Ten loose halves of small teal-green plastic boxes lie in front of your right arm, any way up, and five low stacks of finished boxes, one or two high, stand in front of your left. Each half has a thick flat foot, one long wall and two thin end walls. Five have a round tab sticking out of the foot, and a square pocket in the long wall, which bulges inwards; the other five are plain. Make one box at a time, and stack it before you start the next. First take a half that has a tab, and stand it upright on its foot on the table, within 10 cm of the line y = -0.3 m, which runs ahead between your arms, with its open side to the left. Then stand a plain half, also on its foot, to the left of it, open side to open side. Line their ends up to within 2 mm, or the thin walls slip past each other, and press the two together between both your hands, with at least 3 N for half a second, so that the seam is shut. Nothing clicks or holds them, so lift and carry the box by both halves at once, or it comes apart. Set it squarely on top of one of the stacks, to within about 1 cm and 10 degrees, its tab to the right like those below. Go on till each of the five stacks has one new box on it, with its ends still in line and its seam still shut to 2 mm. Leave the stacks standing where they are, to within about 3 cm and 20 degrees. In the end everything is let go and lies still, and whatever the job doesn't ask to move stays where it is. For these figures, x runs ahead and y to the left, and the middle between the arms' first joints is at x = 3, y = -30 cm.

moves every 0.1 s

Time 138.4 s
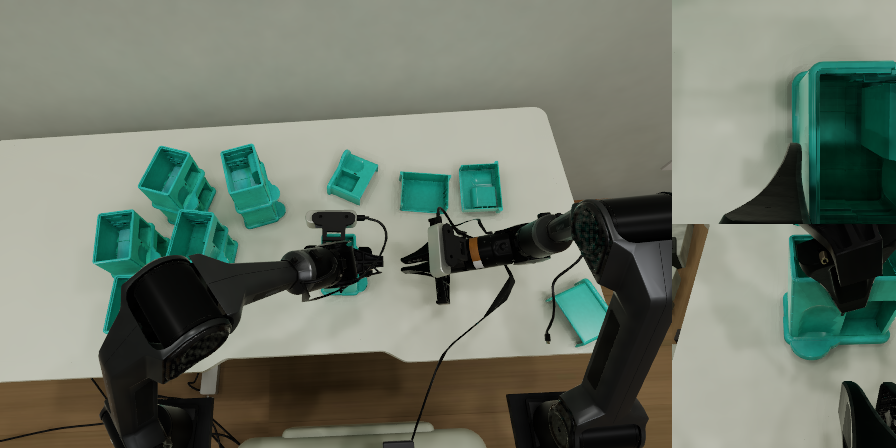C567 R524697309414551499499501600013 L493701313498594534600501502071

L502503499
L501501499500500500495
L501500500500500500495
hold
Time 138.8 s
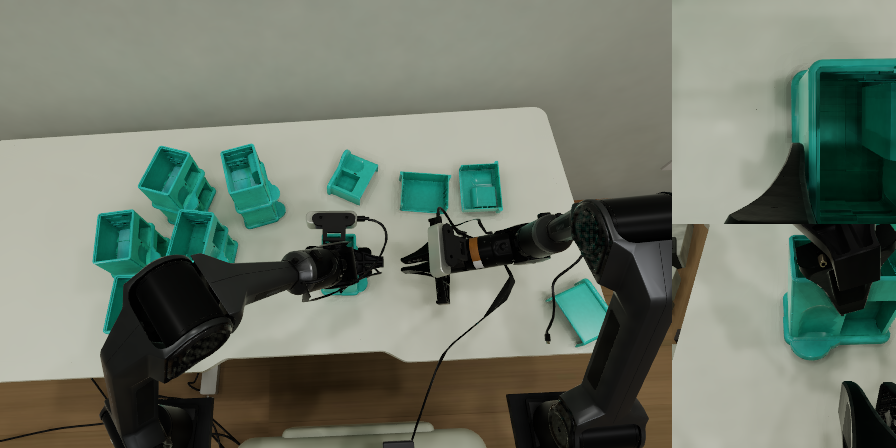C567 R524697309414551499499501600013 L493702313498594534600501502069

hold
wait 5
R505499507502506495518 L500495500
R511499513504511490518 L499490500
R525500528508522480509 L490473501500503499500
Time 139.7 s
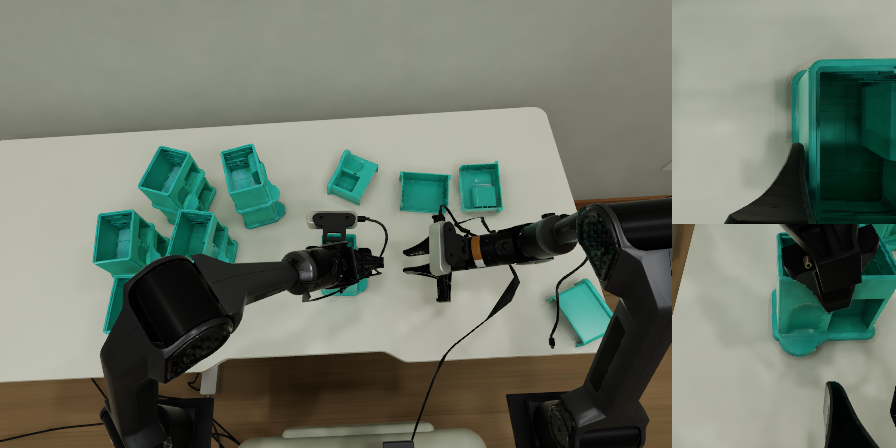C567 R526695311417556506506498600029 L493701313498594534600501501069

R538501539510532472500 L481456502501504499500
R549500547509539468500 L467442503502506499500
R556498551507542466500 L457437502502506499500
R560496551501545469500 L449438501503506499500
